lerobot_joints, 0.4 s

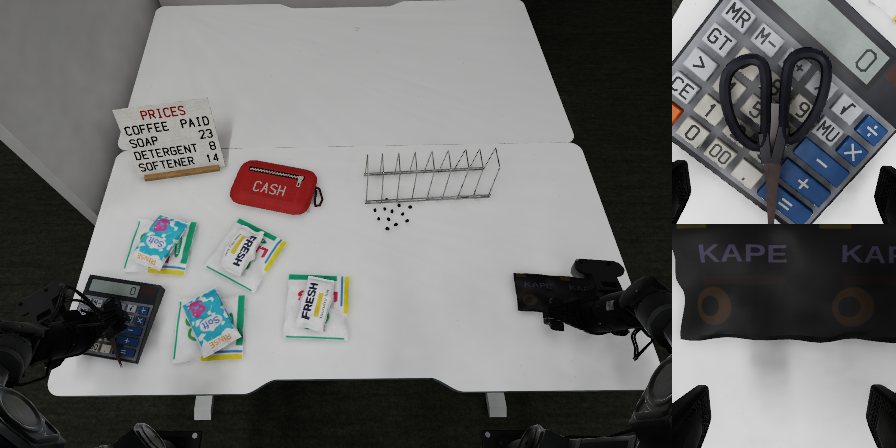R joints -34 92 -40 11 33 -38, 239 -441 65, 20 1 -98, -9 -100 -2, 84. L joints 46 85 -31 -30 28 41, 215 455 79, 34 5 -94, 48 -87 13, 100. Camera 14 -7 861, 48 2 -88, 0 -100 -2
{"right_j1.pos": -34.5, "right_j2.pos": 92.2, "right_j3.pos": -39.8, "right_j4.pos": 11.1, "right_j5.pos": 33.1, "right_j6.pos": -38.4, "right_grip.pos": 84, "left_j1.pos": 46.3, "left_j2.pos": 85.0, "left_j3.pos": -31.4, "left_j4.pos": -29.8, "left_j5.pos": 28.4, "left_j6.pos": 40.8, "left_grip.pos": 100}

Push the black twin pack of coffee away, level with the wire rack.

{"right_j1.pos": -35.9, "right_j2.pos": 94.9, "right_j3.pos": -41.0, "right_j4.pos": 11.1, "right_j5.pos": 32.0, "right_j6.pos": -38.9, "right_grip.pos": 84, "left_j1.pos": 46.4, "left_j2.pos": 85.1, "left_j3.pos": -31.6, "left_j4.pos": -29.8, "left_j5.pos": 28.5, "left_j6.pos": 40.6, "left_grip.pos": 100}
